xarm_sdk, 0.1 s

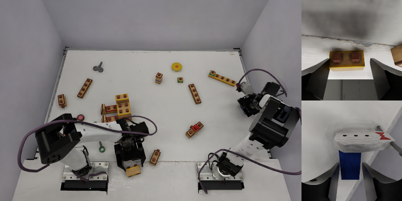R 305 -509 32, 48 -4 -88, 45 -85 28, 41. L 21 92 29, -24 -9 -97, 27 -96 3, 74. Camera -167 21 965, 49 -1 -87, 0 -100 1
right.set_servo_cartesian([304.8, -508.8, 32.2, 162.3, -22.9, 35.2])
right.set_gripper_position(379)
left.set_servo_cartesian([21.3, 91.7, 29.4, 178.4, 14.7, 15.1])
left.set_gripper_position(684)

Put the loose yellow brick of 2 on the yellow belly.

right.set_servo_cartesian([304.9, -508.7, 31.4, 162.5, -22.5, 33.8])
right.set_gripper_position(383)
left.set_servo_cartesian([15.6, 96.6, 19.1, 180.1, 15.2, 16.5])
left.set_gripper_position(676)
